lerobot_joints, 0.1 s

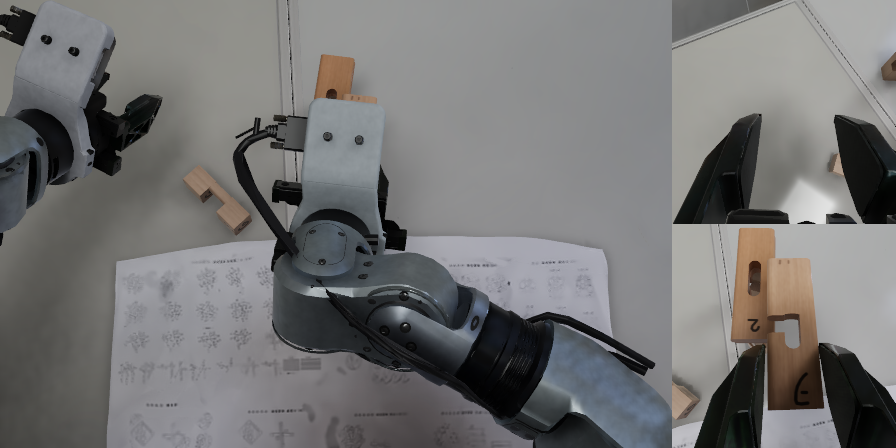R joints -71 -19 52 2 98 23 -81, 356 2 104, 74 -3 -67, -4 -100 0, 28. L joints -55 58 -20 4 -65 58 4, 399 180 117, 72 -26 -64, -35 -94 0, 42. Camera 117 -12 708, 31 3 -95, 10 -99 0
{"right_j1.pos": -71.5, "right_j2.pos": -19.1, "right_j3.pos": 51.8, "right_j4.pos": 1.9, "right_j5.pos": 98.5, "right_j6.pos": 22.7, "right_j7.pos": -81.0, "right_grip.pos": 34, "left_j1.pos": -55.1, "left_j2.pos": 57.5, "left_j3.pos": -19.7, "left_j4.pos": 4.1, "left_j5.pos": -65.4, "left_j6.pos": 58.4, "left_j7.pos": 3.7, "left_grip.pos": 51}

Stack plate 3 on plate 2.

{"right_j1.pos": -72.1, "right_j2.pos": -19.0, "right_j3.pos": 51.5, "right_j4.pos": 1.6, "right_j5.pos": 98.0, "right_j6.pos": 22.6, "right_j7.pos": -81.1, "right_grip.pos": 0, "left_j1.pos": -55.1, "left_j2.pos": 57.5, "left_j3.pos": -19.7, "left_j4.pos": 4.1, "left_j5.pos": -65.4, "left_j6.pos": 58.4, "left_j7.pos": 3.7, "left_grip.pos": 52}
